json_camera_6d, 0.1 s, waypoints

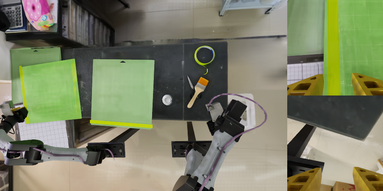R 335 135 920, 22 14 97, 92 -34 -16, 38. L -692 75 1172, 9 -58 81, 96 -15 -22, 33. Camera 1055, -20 2 -98
{"right": {"position": [0.335, 0.135, 0.920], "rotation": [-0.309, -0.929, 0.205, 0.925, -0.344, -0.162], "gripper": 0.038}, "left": {"position": [-0.692, 0.075, 1.172], "rotation": [-0.248, -0.798, -0.550, 0.964, -0.149, -0.219], "gripper": 0.033}}

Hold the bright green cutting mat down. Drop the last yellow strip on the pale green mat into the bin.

{"right": {"position": [0.286, 0.130, 0.926], "rotation": [-0.398, -0.906, 0.144, 0.899, -0.416, -0.138], "gripper": 0.038}, "left": {"position": [-0.692, 0.075, 1.171], "rotation": [-0.246, -0.797, -0.552, 0.965, -0.147, -0.218], "gripper": 0.032}}
